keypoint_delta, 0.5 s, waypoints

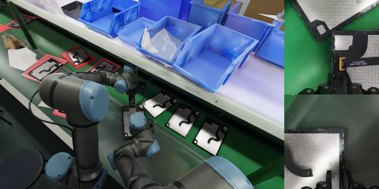R -36 945 437, -3 97 22, 12 22 -97, 22. L -65 945 657, 2 98 -18, 13 -18 -97, 19. Camera 975, 0 78 62, 100 0 0

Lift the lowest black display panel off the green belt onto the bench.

R483498471503499500500498509 L491500469498500503501499494
